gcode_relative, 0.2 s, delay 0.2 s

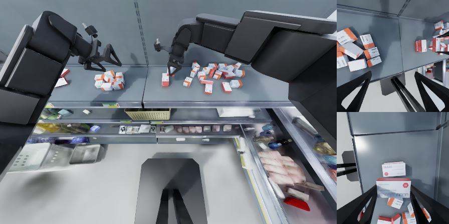R 662 7 95, 1 28 -96, 100 -7 -1, 67. L 605 279 151, 32 -38 -87, -13 -92 36, 99. Base. Camera 216 24 409, 51 0 -86, 0 -100 0

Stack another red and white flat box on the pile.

T1 G91 G1 X3.8 Y13.6 Z-4.8 A0.3 B-1.0 C0.5 S62.2
M100 (base) 0.0 0.0 0.1
